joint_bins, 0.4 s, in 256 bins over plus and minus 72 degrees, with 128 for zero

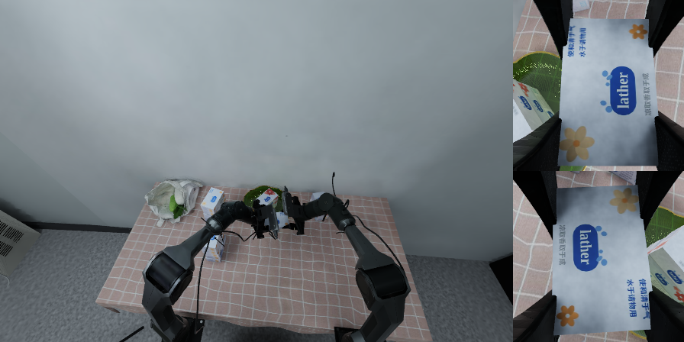R joints 16 105 -84 39 59 -103, 371 -60 185, 12 58 -80, 96 14 24, 55. L joints -28 103 -79 -36 42 75, 359 4 184, 27 -55 -79, -96 -18 -21, 55. Camera -43 29 962, 65 4 -76, 7 -100 1

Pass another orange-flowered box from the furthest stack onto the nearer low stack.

127 128 128 128 128 127 241 128 128 129 127 128 129 36
